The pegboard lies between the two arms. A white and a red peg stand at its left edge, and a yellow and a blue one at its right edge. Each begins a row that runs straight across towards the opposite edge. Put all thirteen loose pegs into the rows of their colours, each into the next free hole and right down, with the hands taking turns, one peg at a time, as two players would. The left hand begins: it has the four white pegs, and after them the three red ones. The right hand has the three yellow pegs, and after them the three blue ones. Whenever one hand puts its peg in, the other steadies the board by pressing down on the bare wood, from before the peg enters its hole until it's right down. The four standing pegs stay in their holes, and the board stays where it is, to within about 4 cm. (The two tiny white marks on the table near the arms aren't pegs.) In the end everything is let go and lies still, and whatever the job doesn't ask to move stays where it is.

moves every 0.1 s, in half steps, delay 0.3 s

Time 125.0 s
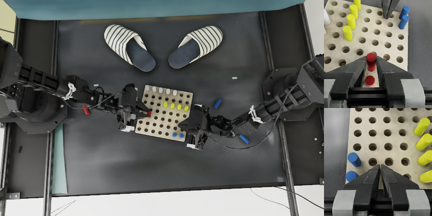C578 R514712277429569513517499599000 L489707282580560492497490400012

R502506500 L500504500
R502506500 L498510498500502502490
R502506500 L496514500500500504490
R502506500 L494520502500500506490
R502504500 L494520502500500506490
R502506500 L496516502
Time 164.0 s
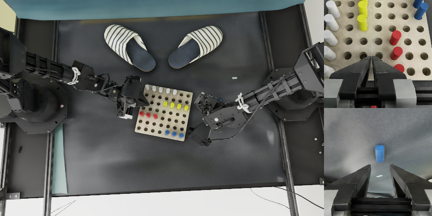C578 R552712296532584544416502555028 L487712293572568487482500402000

hold
R502512500
R504524500
R504536500500498498500
R508540503
R510534503
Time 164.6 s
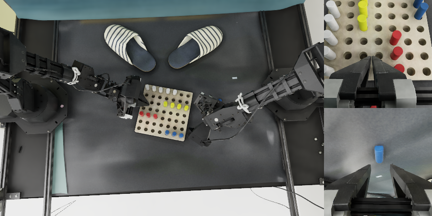C578 R551712295531584544416502555028 L487712293572568487482500402000

R510528505
R510520505
R510516505
R512512505500500496495
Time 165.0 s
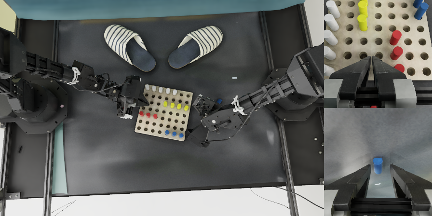C578 R550717295530585544416502554028 L487712293572568487482500402000

R512508503500500496495
R512508505
R510508505
R512508505
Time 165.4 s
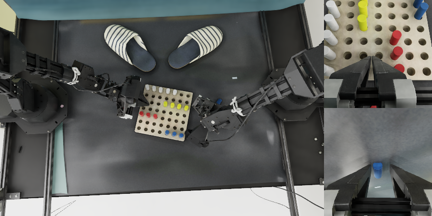C578 R550719295530585544416502554026 L487712293572568487482500402000

R508506503
R506502502500500498494
R506502502500502498494
R504502502
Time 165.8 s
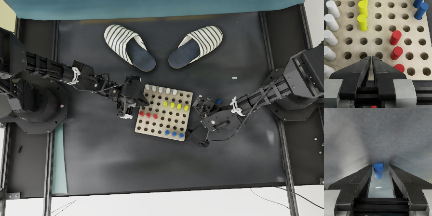C578 R551719295530584544416502554024 L487712293572568487482500402000

R504502502
hold
hold
R502502502500500500480
